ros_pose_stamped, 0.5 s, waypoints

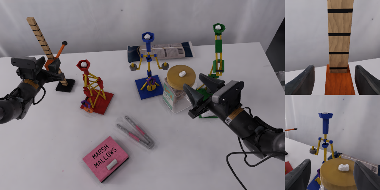R 385 -137 211, 83 56 -2, 56 -83 0, 54. L 561 330 151, 96 -21 -16, -21 -98 -1, 47. Camera 3 5 707, 58 1 -82, -4 -100 -4
right_pose: {position: {x: 0.3853, y: -0.1371, z: 0.2108}, orientation: {x: -0.683, y: -0.206, z: -0.671, w: 0.206}}
right_gripper: {position: 0.0541}
left_pose: {position: {x: 0.5607, y: 0.3301, z: 0.1512}, orientation: {x: 0.756, y: -0.084, z: 0.645, w: 0.067}}
left_gripper: {position: 0.0472}

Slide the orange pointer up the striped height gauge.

right_pose: {position: {x: 0.3853, y: -0.1370, z: 0.2107}, orientation: {x: -0.683, y: -0.206, z: -0.670, w: 0.205}}
right_gripper: {position: 0.0543}
left_pose: {position: {x: 0.5613, y: 0.3280, z: 0.1444}, orientation: {x: 0.760, y: -0.082, z: 0.640, w: 0.070}}
left_gripper: {position: 0.0476}
